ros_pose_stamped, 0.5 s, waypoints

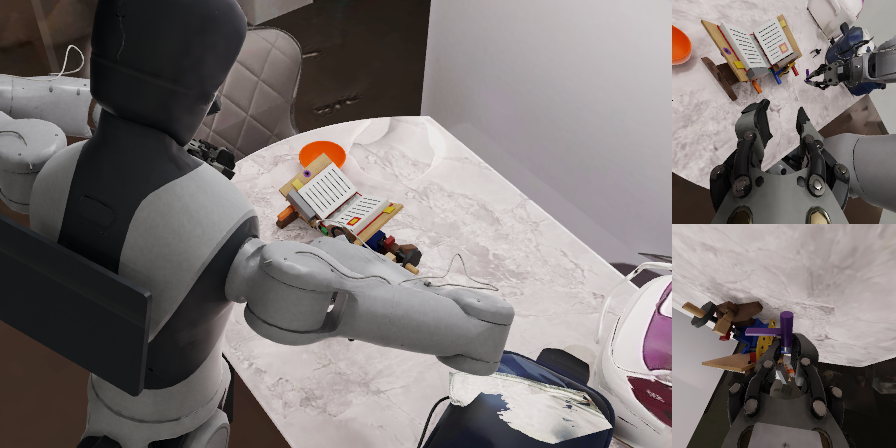R 319 -129 87, 46 18 -87, -74 62 -26, 14. L 357 143 256, 31 -81 -49, -71 -54 45, 33. Camera -613 -669 1398, 60 35 -72, 50 -87 0
right_pose: {position: {x: 0.3186, y: -0.1293, z: 0.0871}, orientation: {x: -0.437, y: 0.863, z: -0.023, w: 0.253}}
right_gripper: {position: 0.0135}
left_pose: {position: {x: 0.3570, y: 0.1431, z: 0.2561}, orientation: {x: 0.816, y: -0.285, z: 0.322, w: 0.386}}
left_gripper: {position: 0.0331}

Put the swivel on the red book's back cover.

right_pose: {position: {x: 0.3094, y: -0.1073, z: 0.1151}, orientation: {x: -0.529, y: 0.740, z: -0.040, w: 0.413}}
right_gripper: {position: 0.0000}
left_pose: {position: {x: 0.2696, y: 0.1726, z: 0.2733}, orientation: {x: 0.687, y: -0.371, z: 0.416, w: 0.466}}
left_gripper: {position: 0.0336}
